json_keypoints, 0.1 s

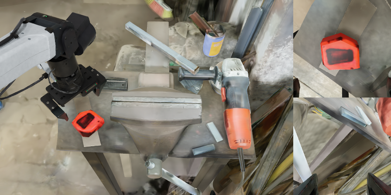R 198 -109 -18, 96 -3 -28, 14 -80 58, 57. L 345 229 104, -2 -4 -100, 82 -57 1, 98. Camera 3 -2 716, 54 9 -84, 17 -98 0
{"right": {"points": [82.9, -104.8, 15.0, 192.7, -77.9, -40.7, 203.5, -139.5, 3.9]}, "left": {"points": [347.1, 233.6, 224.3, 393.4, 195.0, 104.9, 296.3, 262.4, 103.9]}}

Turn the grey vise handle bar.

{"right": {"points": [89.4, -75.8, -64.5, 205.6, -45.0, -101.2, 210.8, -108.0, -62.1]}, "left": {"points": [349.4, 228.7, 211.5, 394.0, 189.9, 91.5, 294.2, 253.2, 92.2]}}
